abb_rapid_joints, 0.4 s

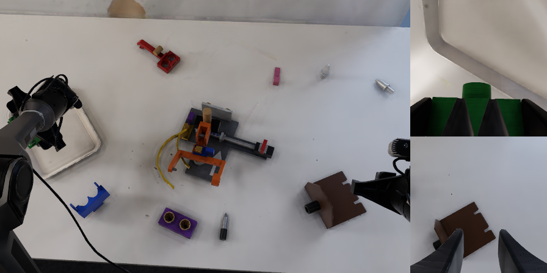R joints -10 50 -46 -1 56 0, 227 -315 243, 58 -7 -81, -10 -100 2, 30. L joints -2 110 -69 44 56 12, 366 433 95, 6 61 -79, -60 -61 -52, 78. Camera -1 -14 873, 43 4 -90, 6 -100 -2
T_ROB_R: MoveAbsJ [-9.8,50.4,-46.2,-0.9,55.6,0.0], vmax, fine, tool0;
T_ROB_R: g_MoveTo 29.9;
T_ROB_L: MoveAbsJ [-1.6,110.3,-69.1,44.0,56.1,11.8], vmax, fine, tool0;
T_ROB_L: g_MoveTo 77.7;

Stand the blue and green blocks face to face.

T_ROB_R: MoveAbsJ [-9.9,49.1,-45.9,-1.0,55.1,0.4], vmax, fine, tool0;
T_ROB_L: MoveAbsJ [3.2,106.5,-60.0,44.6,58.6,23.1], vmax, fine, tool0;
T_ROB_L: g_MoveTo 37.1;
